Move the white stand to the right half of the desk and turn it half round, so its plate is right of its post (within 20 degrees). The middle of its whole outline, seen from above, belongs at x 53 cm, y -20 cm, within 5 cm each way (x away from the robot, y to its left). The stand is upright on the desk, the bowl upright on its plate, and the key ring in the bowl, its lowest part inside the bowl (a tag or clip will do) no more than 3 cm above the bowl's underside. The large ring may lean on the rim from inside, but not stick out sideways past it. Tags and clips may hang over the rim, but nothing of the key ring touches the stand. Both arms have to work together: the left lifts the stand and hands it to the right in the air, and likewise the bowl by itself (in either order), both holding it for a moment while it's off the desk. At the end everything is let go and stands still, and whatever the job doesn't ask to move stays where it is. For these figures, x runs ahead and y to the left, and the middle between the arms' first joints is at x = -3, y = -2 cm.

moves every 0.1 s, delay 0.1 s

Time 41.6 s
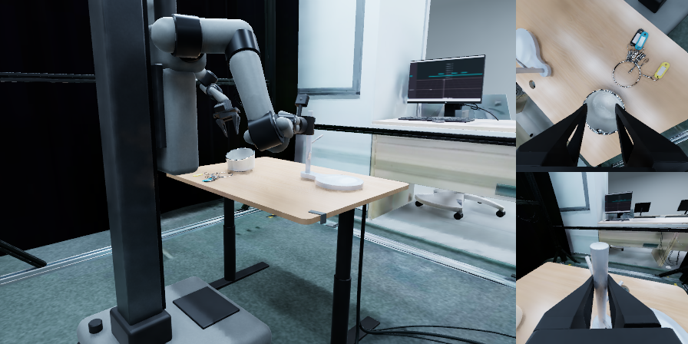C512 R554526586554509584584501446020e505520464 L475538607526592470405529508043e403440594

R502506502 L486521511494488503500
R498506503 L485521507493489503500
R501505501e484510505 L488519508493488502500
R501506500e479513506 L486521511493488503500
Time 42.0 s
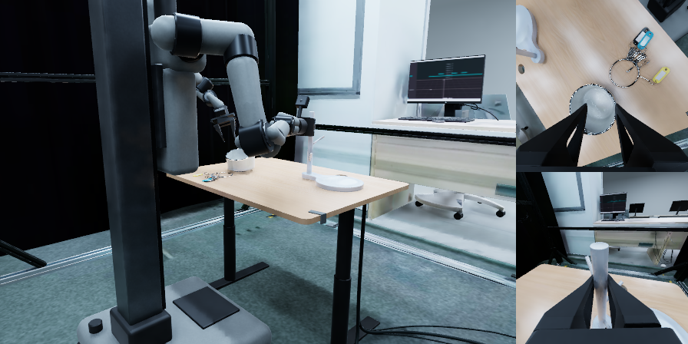C512 R555527586555509583583501444020e500524467 L471545614529590469404527489043e403444595

R499504500 L489516502495493503500
R496504502 L492512501496494502500e496510503
R497504501e483509506 L493511501495494502500e496510503
R497505501e478511508 L489514501495494502500
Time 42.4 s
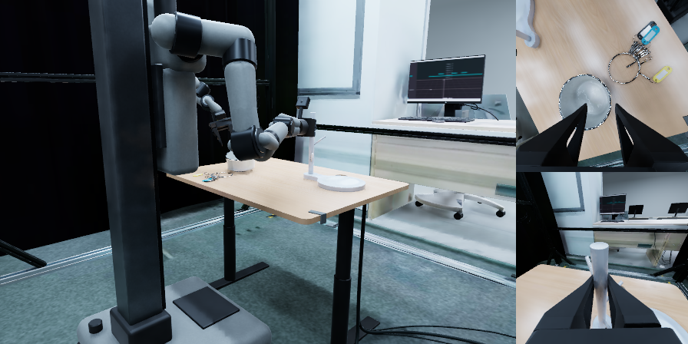C512 R556528586556508583583500444020e494528469 L470548618532590469406526478043e403447596

R497503501 L487515500496495503500
R497505501 L491511500496495502500
R497504501e485507506 L493508500496496501500
R498504501e481508508 L492509498497497502500
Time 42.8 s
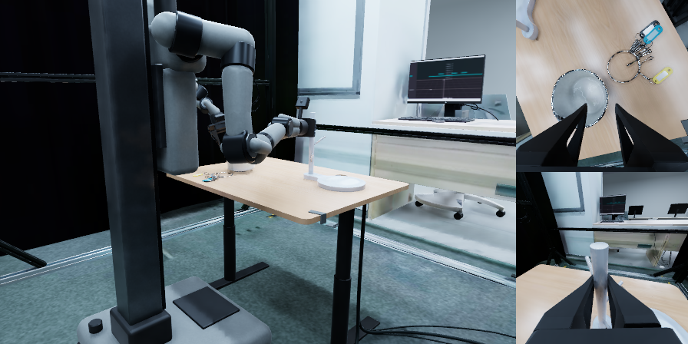C512 R555528586555508583583500444020e489530471 L467551620532589468407523473043e402449597

R498503501 L494509497497497502500
R499503500 L495508498496497501500
R499504500 L493509498496497501500
R500504499e486505507 L494507497497498501500
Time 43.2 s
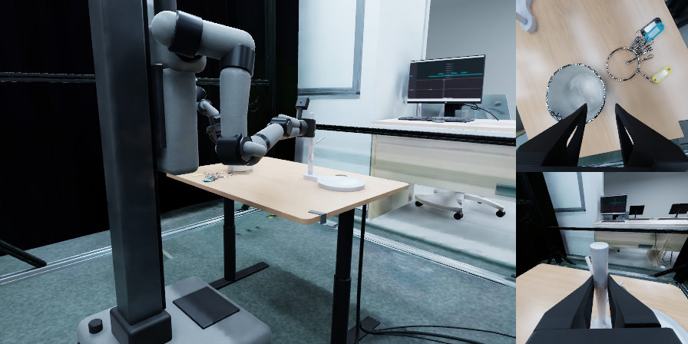C512 R555528587555508583583500444020e486532473 L466553621532589469408522469043e402450597

R500503500e486505507 L497505494
R499502500 L498504494
L497504494
L497503494
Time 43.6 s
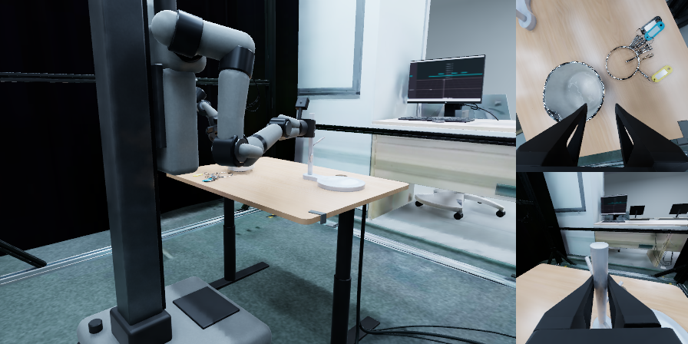C512 R555528587555508583583500445020e484532474 L466553621532589468408522469043e402451597

L498503494
L498503496
L498502497
L499501498
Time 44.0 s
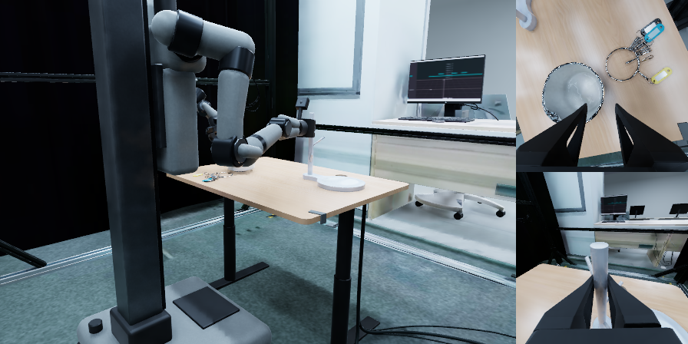C512 R555528587555508583583500445020e484532474 L465553620532589467408522468043e402451597

hold
hold
R500501500500500500525 L500504498
R500501500500500500525 L501507497
R500500500500500500523 L504515495
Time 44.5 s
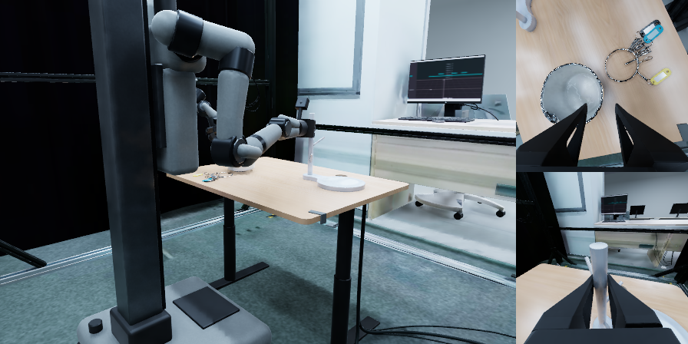C512 R555529587555508583583500445040e483533474 L465554619532589466408521468043e403452597

R501499500500500499505e492502506 L506521493501501501500
Re490503507 L508526491
L509527491
R500498500 L509524492501501499488
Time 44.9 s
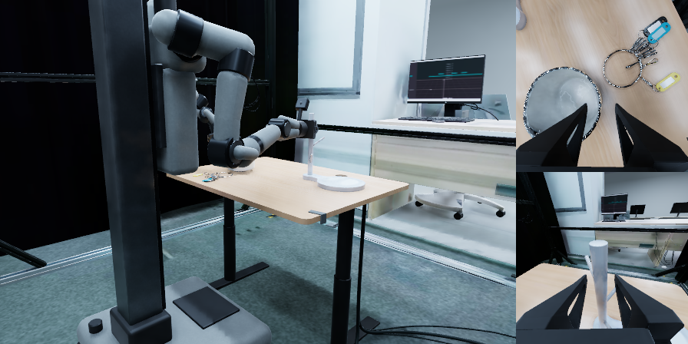C512 R555529587555508583583501445044e481533475 L468563616531589466407520468043e406456598

R500497499 L507520494501501500488
R496497494500498500500 L505513497501500500492
R493497490500495500500 L505507500
R487499482499492500500 L503504502501500499468
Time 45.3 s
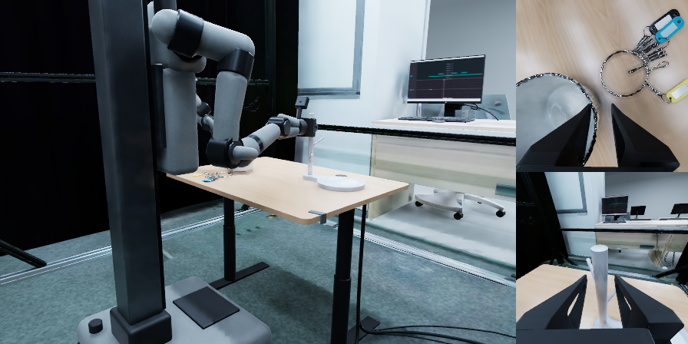C512 R554526585553506585585500447044e480533472 L469569613530589465407519469031e408460599

R483502476497490501500e493500469 L502502503501500499468
R480502475493489501500 L499502502501500500481
R481504477490488501500 L499502501501500500491
R483505482487489501500 L499502501501500500491
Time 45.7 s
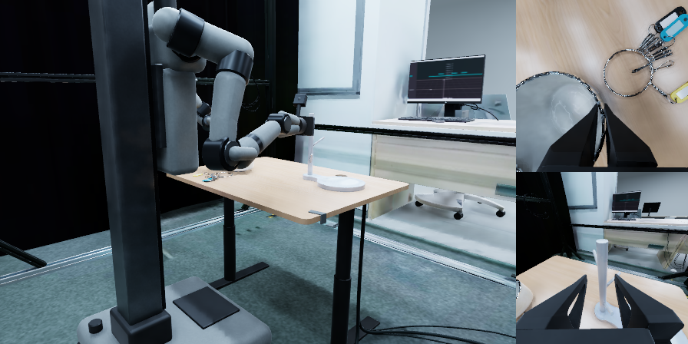C512 R547526576540514591592498460044e481532462 L470569614531589466407520468010e409461599

R486507484484490501500 L500501501501500500490
R485506486483490501500
R488502486483491500500
R488501487483490500500e569451465 L500500502
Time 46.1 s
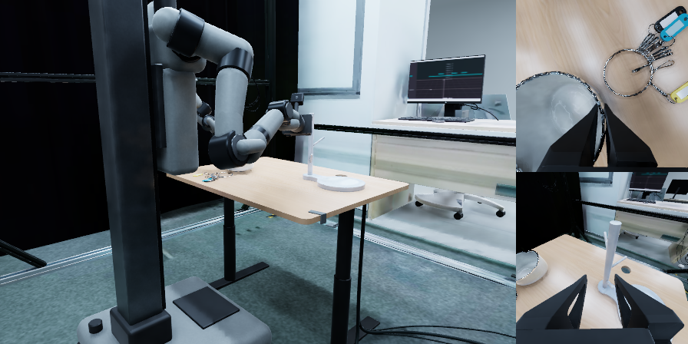C512 R541529570526536590596494474044e491525452 L470569614531589466407520468010e408461599

R491503485482491498500 L500498501
R491503484481491498500 L500493502
R490504484482491499500 L500488501
R492501484482491498500 L503483495
